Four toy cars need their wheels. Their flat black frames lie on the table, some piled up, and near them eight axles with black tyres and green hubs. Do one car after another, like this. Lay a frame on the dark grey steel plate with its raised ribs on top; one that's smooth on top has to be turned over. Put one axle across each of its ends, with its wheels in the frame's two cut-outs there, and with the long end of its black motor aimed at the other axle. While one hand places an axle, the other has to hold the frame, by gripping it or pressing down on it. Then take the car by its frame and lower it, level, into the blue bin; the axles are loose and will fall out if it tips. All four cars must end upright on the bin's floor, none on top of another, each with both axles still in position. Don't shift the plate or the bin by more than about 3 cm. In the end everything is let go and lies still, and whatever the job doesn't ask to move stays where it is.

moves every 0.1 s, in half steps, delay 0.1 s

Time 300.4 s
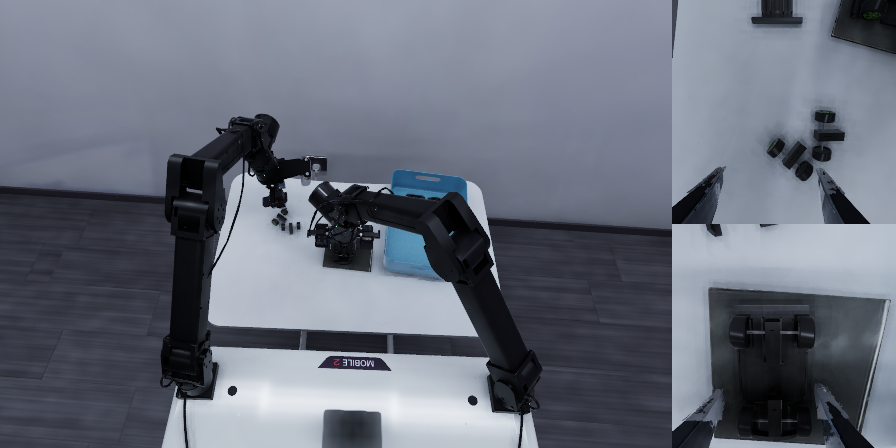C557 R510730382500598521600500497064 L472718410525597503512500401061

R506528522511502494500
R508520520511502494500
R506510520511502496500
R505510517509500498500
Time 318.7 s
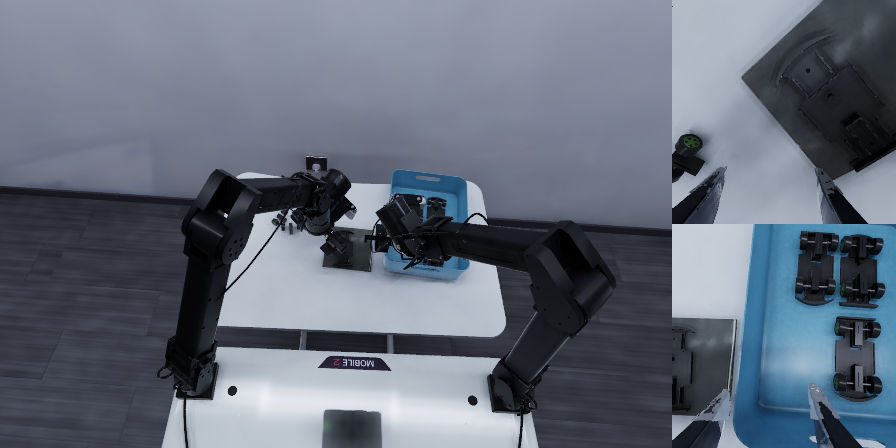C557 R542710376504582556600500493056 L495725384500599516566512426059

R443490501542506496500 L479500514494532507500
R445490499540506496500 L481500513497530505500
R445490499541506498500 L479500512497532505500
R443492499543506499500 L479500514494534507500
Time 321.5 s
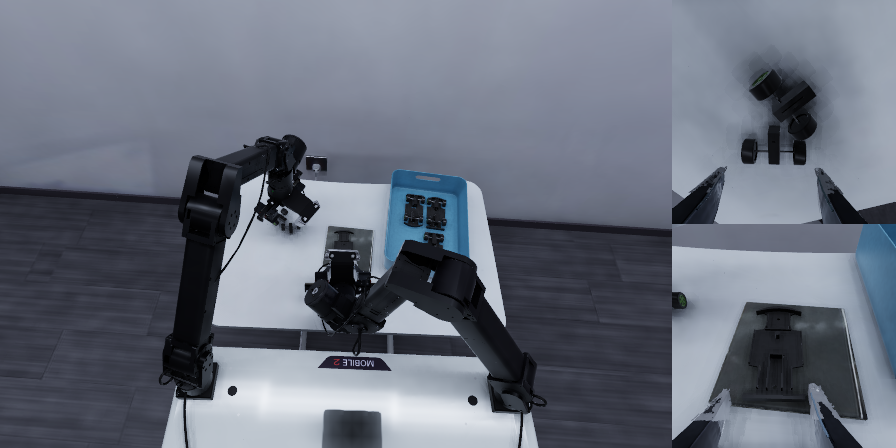C557 R510728368502545589600498498056 L469727405489599509444501417059

R505482505508506502500
R505484505508506502500
R505484505508506502500
R503484505508506502500
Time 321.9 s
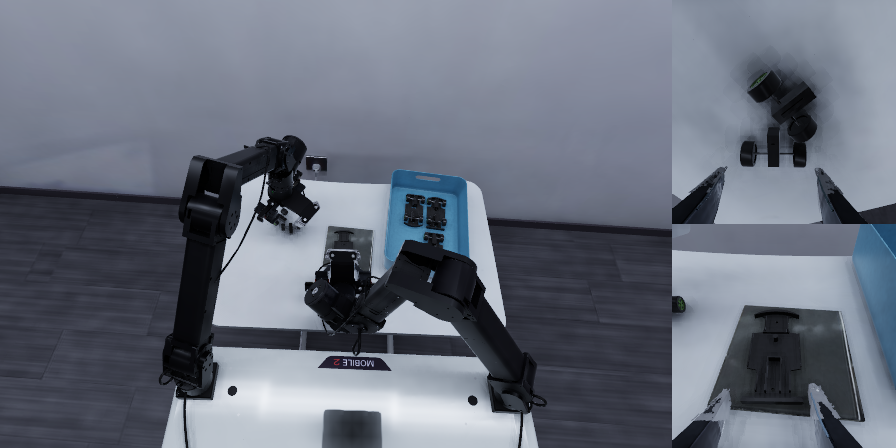C557 R510728368503544590600498498056 L469727406489599509444501417059

R505484505508506500500
R505486505506506499500
R503486505506506499500
R504486503506504499500
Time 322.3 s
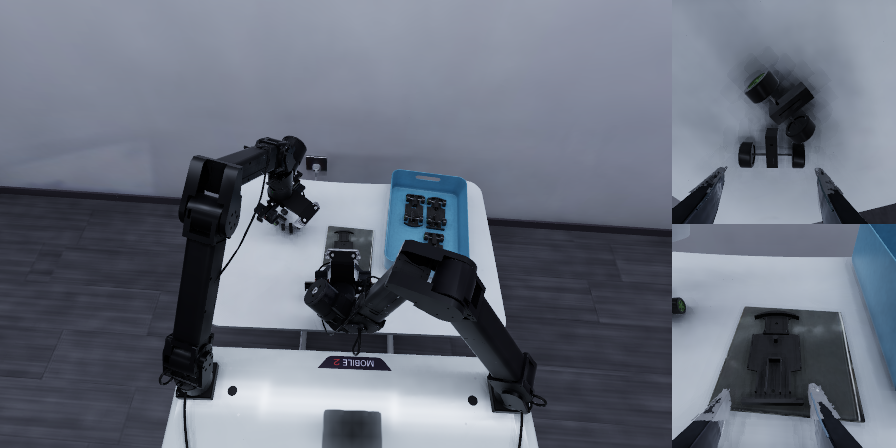C557 R510728368503544590600498497056 L469727405489599509444501417059

R505486503506504499500
R505486503506506501500
R503486505508506502500
R503486505508506502500
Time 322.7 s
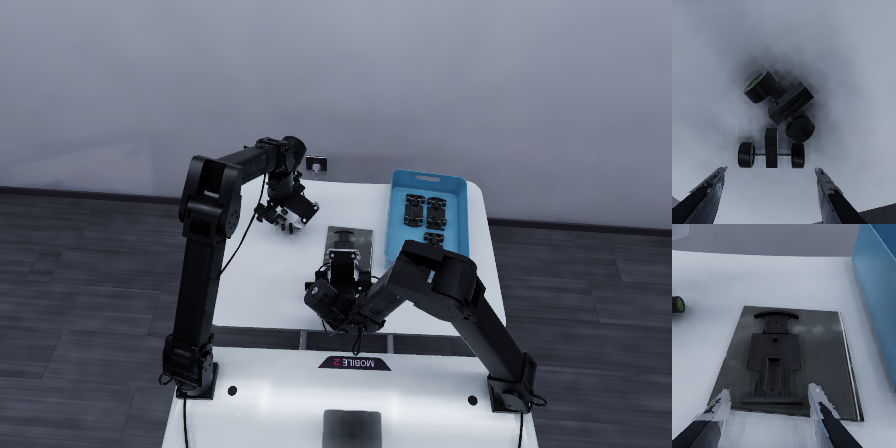C557 R510728368503544590600498497056 L469727405489599509444501417059

R503486505508504502500
R505486503506504499500
R505488503506504499500
R505488503506506499500
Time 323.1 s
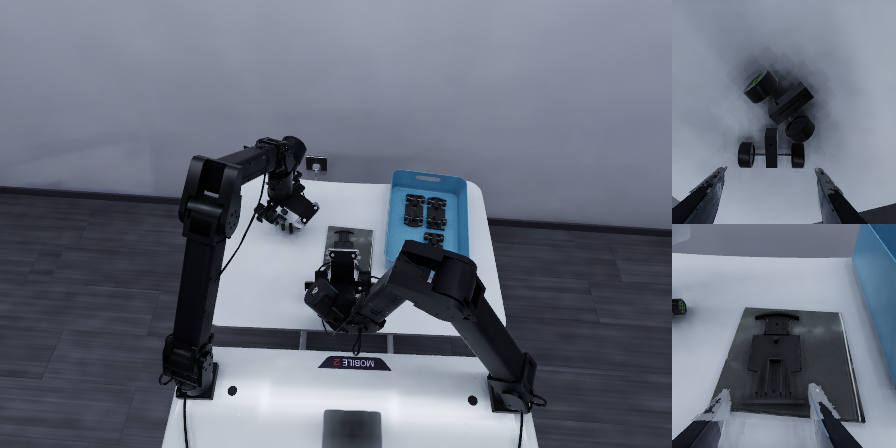C557 R510728368503543590600498497056 L469727405489599509444501417059

R505488503506506499500
R505488503506506499500
R505488503506506499500
R505486505506506499500
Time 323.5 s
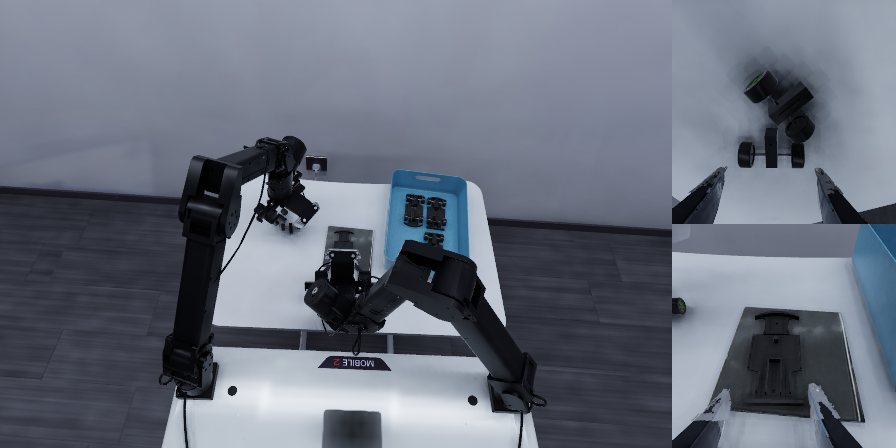C557 R510728368503544590600498497056 L469727405489599509444501417059

R505486503506506499500
R505488503506506501500
R505488503506504501500
R506498509508506502500 L497512504500496500500
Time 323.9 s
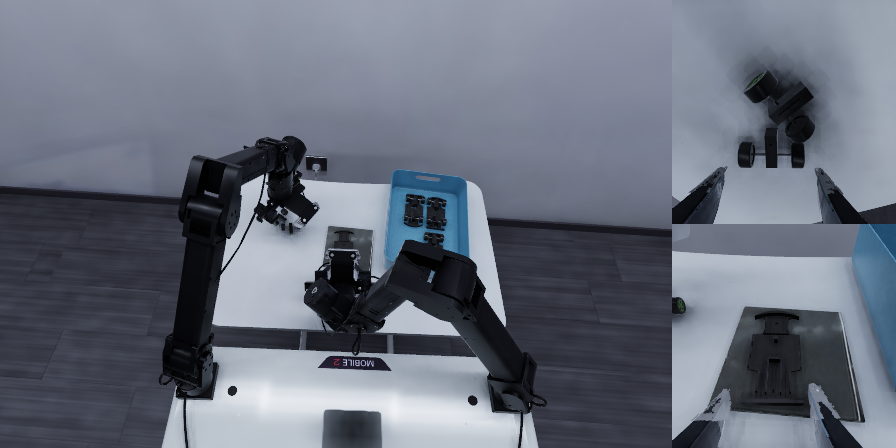C557 R510728368503544590600498497056 L469727405489599509444501417059

R507508516508506502500 L495524505500492500500
R507516516506506499500 L495534505500494500500
R505514515506506499500 L497536505
R502510511506504501500 L499528504
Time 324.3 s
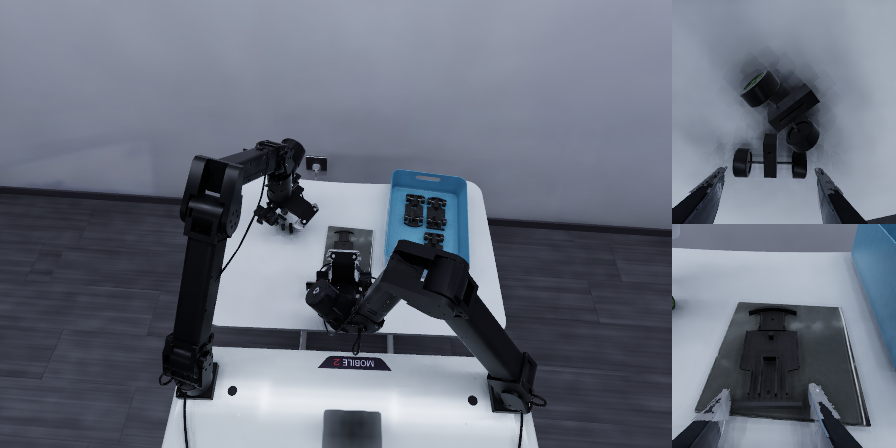C557 R510731370504543590600498496056 L468731406488599508445501416059

R504504509506504501500 L497522504
R503498507506504501500 L500514502
R501494504506504501500 L500512500
R504494503 L500508500500498500483
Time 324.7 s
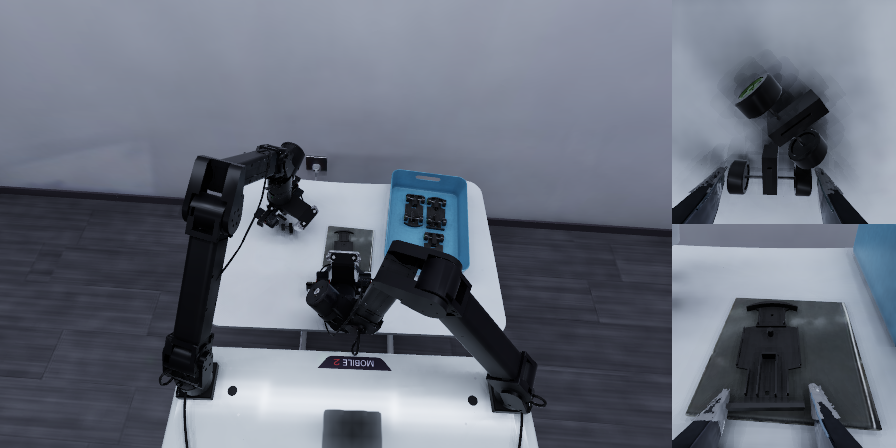C557 R510733371504542590600499496056 L468734406489599509446501416059

R504494503 L500506500500498500483
R504494503 L500506500500498500490
R504494503 L500504498500498500492
R505494503 L503488496500498500492
R505494503 L505472497498498500492
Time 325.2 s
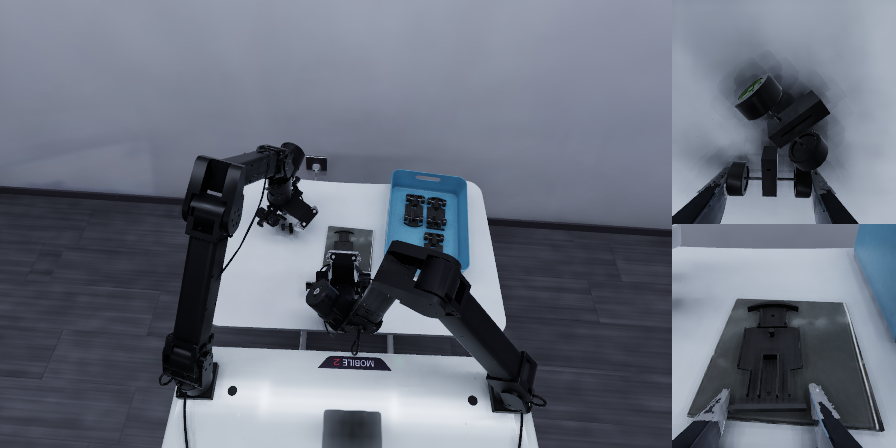C557 R510733371504542591600499496056 L467734406489599509446501416051

R505494503 L516458491500484498490
R506494501 L527450489500470498490
R506494501502504498486 L535462487500460498490
R504494503502502500486 L536476485500456498490
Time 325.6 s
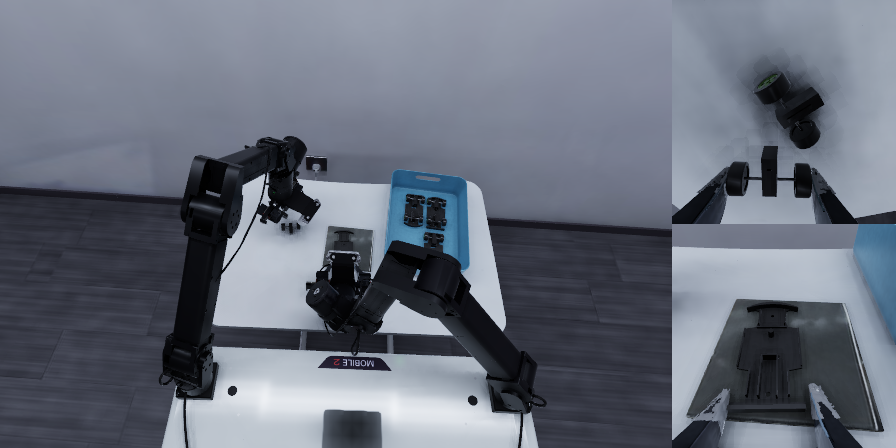C557 R510733371505542591600499495053 L470727405488599507456501410050

R504494501502502500492 L532488484500452498490
R504492501502502500493 L531494486501450496490
R502492500502502500493 L533500486501452496490
R502492500 L534504484500452498490
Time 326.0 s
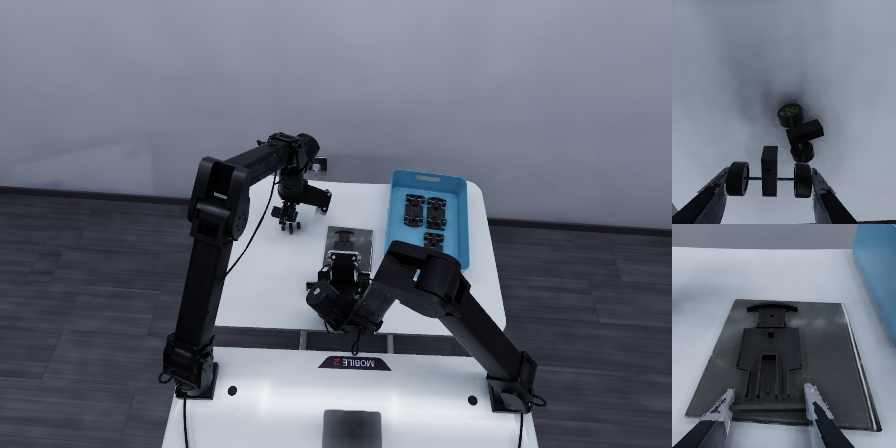C557 R511733371505542591600499495049 L476724403488599505483503402050

R502492502 L534504484498452498490
R502492502 L534504484498452498490
R502492500 L532504482499452496490
R502492500 L533504480501452496490
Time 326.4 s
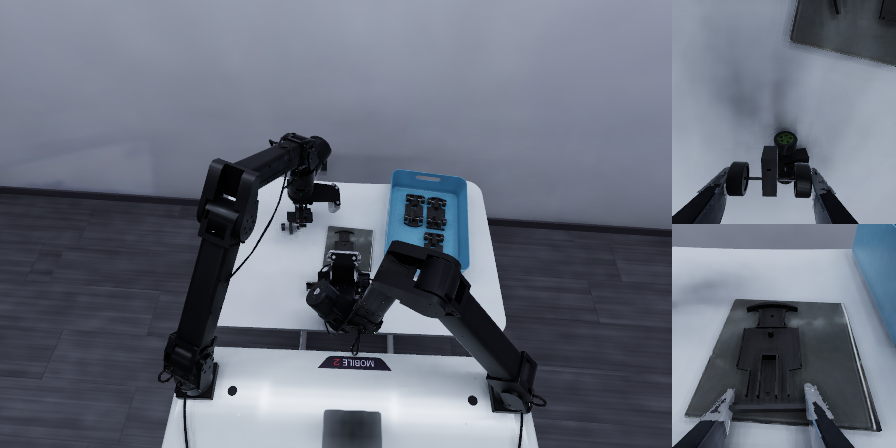C557 R511733371505542591600499495049 L482724400488599502511503401050

R502492502 L535504480501452496490
R502494502 L535504479498452498490
R502492500 L533504476498452498490
R502492500 L531504476498452498490
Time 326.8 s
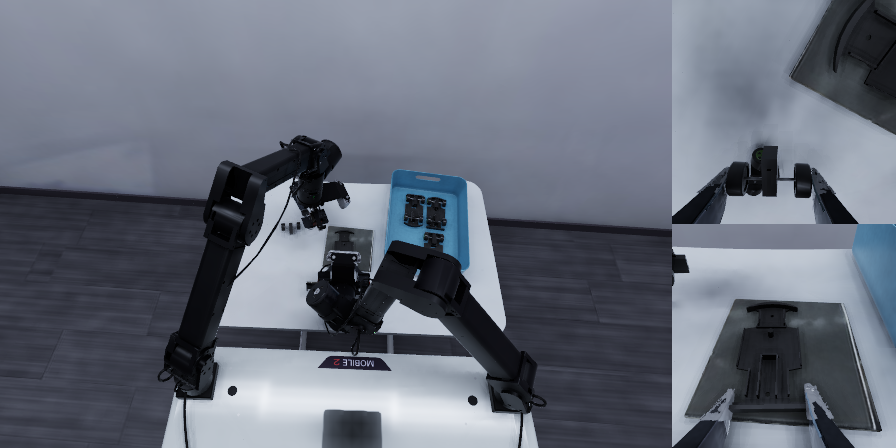C557 R511733371505542591600499495049 L488724397490599499538504408050

R502492502 L534504474500452498490
R502492502 L534504472500452498490
R502492500 L533504470498452498490
R502492500 L533502470501452496490
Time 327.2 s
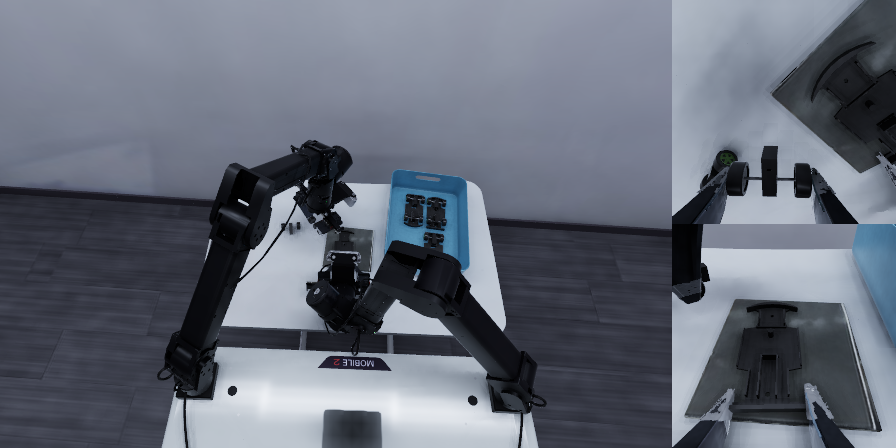C557 R511733371505542591600499495049 L494725392491600497563503422050

R502492502 L533500470501452496490
R502492500 L535496470503452496490
R502492500 L536494473503452496490
R502492502 L535496470503452496490
